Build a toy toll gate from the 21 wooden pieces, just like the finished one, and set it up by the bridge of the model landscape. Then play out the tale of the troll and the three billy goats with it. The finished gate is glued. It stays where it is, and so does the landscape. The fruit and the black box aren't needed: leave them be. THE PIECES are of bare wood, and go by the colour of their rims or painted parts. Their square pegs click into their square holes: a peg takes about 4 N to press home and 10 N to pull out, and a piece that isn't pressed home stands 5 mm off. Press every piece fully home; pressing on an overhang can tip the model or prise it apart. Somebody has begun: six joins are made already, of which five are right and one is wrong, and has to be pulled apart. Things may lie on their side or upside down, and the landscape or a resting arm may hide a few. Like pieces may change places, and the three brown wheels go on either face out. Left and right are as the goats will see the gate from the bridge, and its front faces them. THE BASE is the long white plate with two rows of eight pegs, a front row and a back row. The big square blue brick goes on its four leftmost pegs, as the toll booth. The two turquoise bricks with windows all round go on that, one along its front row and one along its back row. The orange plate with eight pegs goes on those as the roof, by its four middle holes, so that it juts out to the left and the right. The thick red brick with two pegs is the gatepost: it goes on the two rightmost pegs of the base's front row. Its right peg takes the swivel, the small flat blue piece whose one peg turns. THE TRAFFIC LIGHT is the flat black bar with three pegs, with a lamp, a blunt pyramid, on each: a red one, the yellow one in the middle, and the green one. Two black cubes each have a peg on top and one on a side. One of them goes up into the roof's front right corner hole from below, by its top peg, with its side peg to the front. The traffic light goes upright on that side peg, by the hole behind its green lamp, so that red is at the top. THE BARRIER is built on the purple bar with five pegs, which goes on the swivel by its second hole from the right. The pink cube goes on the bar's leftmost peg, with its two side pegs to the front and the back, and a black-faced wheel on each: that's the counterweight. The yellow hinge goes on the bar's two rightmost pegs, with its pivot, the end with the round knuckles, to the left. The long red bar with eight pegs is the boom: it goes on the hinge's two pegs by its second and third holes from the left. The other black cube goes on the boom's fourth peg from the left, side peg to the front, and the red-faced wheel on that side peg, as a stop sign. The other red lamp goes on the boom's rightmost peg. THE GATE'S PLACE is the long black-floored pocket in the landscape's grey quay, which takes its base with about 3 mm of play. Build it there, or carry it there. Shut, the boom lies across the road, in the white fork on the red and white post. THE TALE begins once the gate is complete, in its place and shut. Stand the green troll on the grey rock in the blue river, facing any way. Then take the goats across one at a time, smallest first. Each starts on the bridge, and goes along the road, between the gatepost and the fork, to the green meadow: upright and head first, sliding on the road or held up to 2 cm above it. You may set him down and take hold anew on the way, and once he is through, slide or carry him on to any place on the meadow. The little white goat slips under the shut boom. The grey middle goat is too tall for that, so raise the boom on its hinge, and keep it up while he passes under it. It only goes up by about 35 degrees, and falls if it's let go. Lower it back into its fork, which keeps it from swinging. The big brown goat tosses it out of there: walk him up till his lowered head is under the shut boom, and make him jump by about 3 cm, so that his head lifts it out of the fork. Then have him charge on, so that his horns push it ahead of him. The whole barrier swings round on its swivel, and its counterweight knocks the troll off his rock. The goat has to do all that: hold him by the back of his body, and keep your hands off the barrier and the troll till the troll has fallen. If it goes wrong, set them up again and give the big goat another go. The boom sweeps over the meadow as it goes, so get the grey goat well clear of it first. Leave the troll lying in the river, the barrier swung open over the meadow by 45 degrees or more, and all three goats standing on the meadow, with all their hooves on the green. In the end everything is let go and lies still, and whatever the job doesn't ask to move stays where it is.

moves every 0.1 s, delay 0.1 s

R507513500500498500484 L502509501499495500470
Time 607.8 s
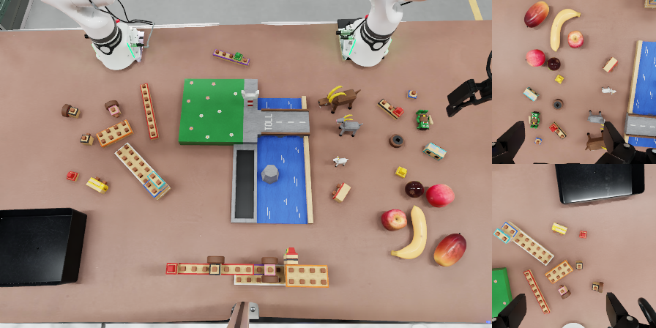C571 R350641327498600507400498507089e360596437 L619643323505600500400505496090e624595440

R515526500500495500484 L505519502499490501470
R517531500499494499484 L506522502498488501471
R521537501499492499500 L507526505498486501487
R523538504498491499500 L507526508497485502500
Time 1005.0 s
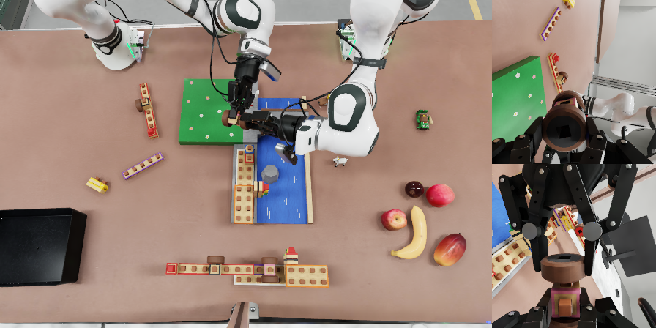C571 R491701352476535410457412478032e405616424 L497699350413535536463407500052e586612424

L498500499
hold
hold
hold
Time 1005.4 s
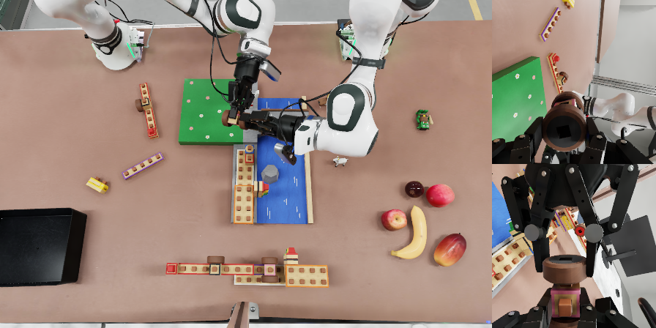C571 R491702352476535410457412478032e405616424 L496699350413535536462407500052e586612424

hold
L501501500
hold
L500501500
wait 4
L500501501
L499502501
L498502501
L498502501
L497502501
R504497499499499500490 L496502503
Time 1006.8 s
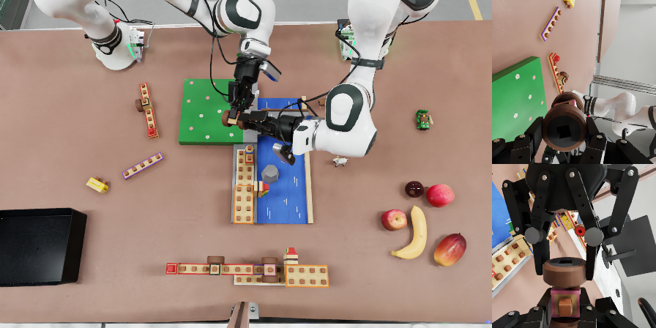C571 R491702352476535410457412478032e405616424 L496700351414536536462407501052e585613424

R507495498 L494503505501501500490
R509494498499498499490 L493503506
R511493497498498499490 L491504508
R513491497498497498490 L490505509
R515490496498497498490 L489505510
R517489496498496498490 L488506511
R519488496498496498490 L486506512501502500490
R516490496498497498490 L489505510
R513491497498497499490 L490504509
R510493498 L492504507501501500490
R508495498499498499490 L494503505
R505496499499499500490 L496502504
R504497499 L497502503501500500490
R504497499 L497502503
R504497499 L497502503
R504497499 L497502503
R504497499 L497502503
R504497499 L497502503
R504497499 L497502503
R504497499 L497502503
R504497499 L497502503
R504497499 L497502502
R503497499 L497501502
R503497499 L497501502
R503497499 L498501502
R503497499 L498501502
R503497499 L498501502
R503497499 L498501502
R503497499 L498501502
R503497499 L498501502
R503498499 L498501502
R504497499 L496502503
R506496498 L494503505
R509493498499498499490 L492504507
R512491497499498498490 L490505509501501500490
R514490496499497498490 L488505510500501498490
R516489496498497498490 L487506511499500497490
R514490496499497498490 L488506511499499499490
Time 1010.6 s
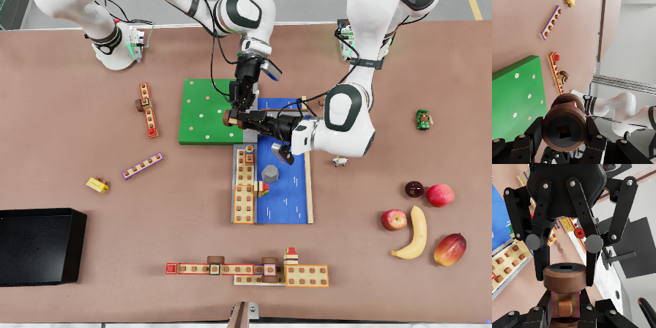C571 R492701352476534409457412478032e406616424 L495700351414536537462408500052e585613424

R515490496499497498490 L488506511499498501490
R515490496499497498490 L488506512501500502490
R515490497499497498490 L488506512502501504490
R515490497499497498490 L488506512502503503490
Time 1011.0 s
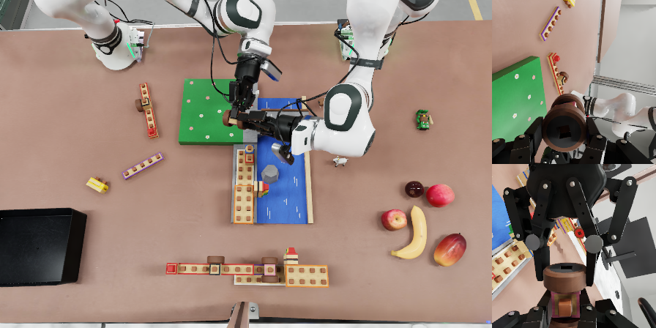C571 R492701352476534409457412478031e406616424 L495700351414535536462407500052e585613424

R515490497499497498490 L488506512502506501490
R514491496499497498490 L488506511501505499490
R513491496499497498490 L487506511499504496490
R516490495499497498490 L486507513499503497490
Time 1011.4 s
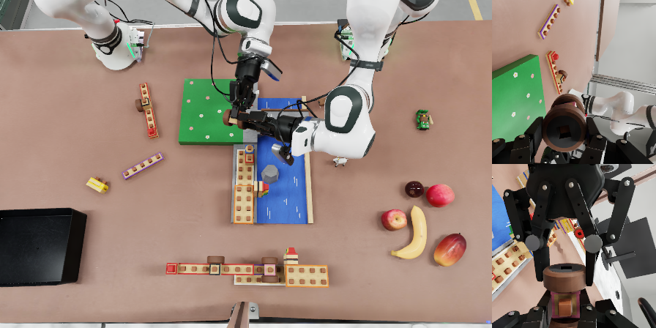C571 R492701352476534409457412478032e406616424 L495700351414534537463407499052e585613423

R518488495498496498490 L485507515499502499490
R515491497499497498490 L488506513
R511493498499497499490 L490506511499501499490
R509494498499498499490 L492505509
R506496499 L493504508
R504498499500499500490 L495504506499500499490
R501499500 L497503504
R499501500500500500490 L498502503
L498502503
L498502503
L498502503
L498502503
L498502503
L498502503
L498502503
L498502503
L498502503
L498502503
L498502503
L498502503
L498502503
L499502502
L499501501
L499501501500500500516
L499501501500500500516
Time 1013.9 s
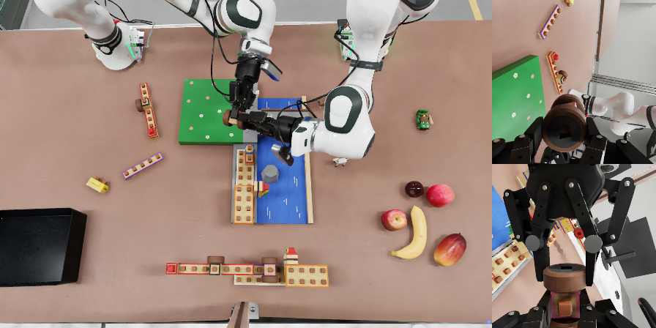C571 R492701352476534409457412478032e406616424 L495700351414534537463407500052e585614423

L499501501500500500516
R497502501 L500501500499500500511
R491509502503502501490 L502499497
R491508502503502501490 L502498497
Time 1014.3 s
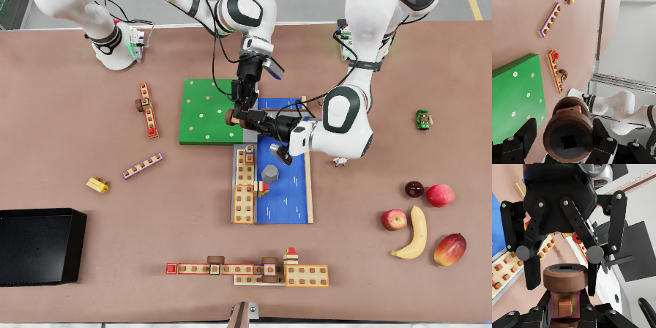C571 R494699351478533408457412479032e406616424 L494701352414534538463407499068e584614423

R491508502503502501490 L502498497
R491508502502502501490 L502498498
R491508502502502501490 L502497499
R492507502502502501490 L502497499
